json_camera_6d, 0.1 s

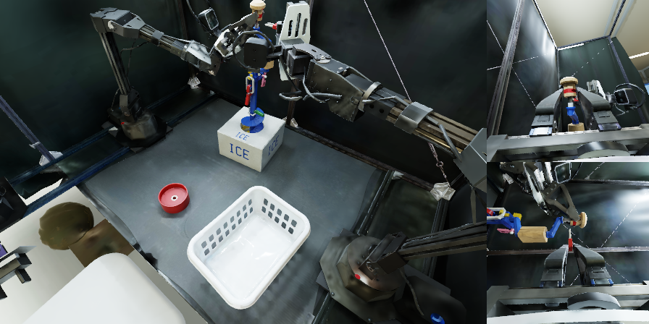R 88 -321 559, -23 -73 64, -1 -66 -75, 7. L 36 -370 587, 56 -29 -78, -46 68 -58, 23. Camera 654, 0 -68 -73
{"right": {"position": [0.088, -0.321, 0.559], "rotation": [-0.973, 0.182, -0.142, -0.013, -0.657, -0.753], "gripper": 0.007}, "left": {"position": [0.036, -0.370, 0.587], "rotation": [-0.692, -0.678, -0.249, -0.456, 0.677, -0.578], "gripper": 0.023}}

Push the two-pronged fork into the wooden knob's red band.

{"right": {"position": [0.089, -0.321, 0.559], "rotation": [-0.974, 0.181, -0.140, -0.014, -0.658, -0.752], "gripper": 0.000}, "left": {"position": [0.036, -0.368, 0.590], "rotation": [-0.693, -0.676, -0.250, -0.453, 0.678, -0.578], "gripper": 0.000}}
